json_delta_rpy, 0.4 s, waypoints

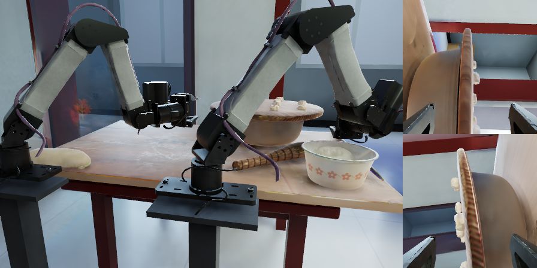R 387 -543 127, 93 35 -11, -12 1 -99, 60. L 431 -97 129, 90 -43 0, 2 3 100, 59. Camera -507 -332 294, 94 21 -26, 22 -98 0

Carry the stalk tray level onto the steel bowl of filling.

{"right": {"position": {"x": 1.4, "y": -0.1, "z": 16.0}, "rotation": {"roll": -1.7, "pitch": -1.4, "yaw": 0.5}}, "left": {"position": {"x": -0.3, "y": 1.7, "z": 6.4}, "rotation": {"roll": -0.1, "pitch": -0.5, "yaw": -0.2}, "grip": 0.67}}
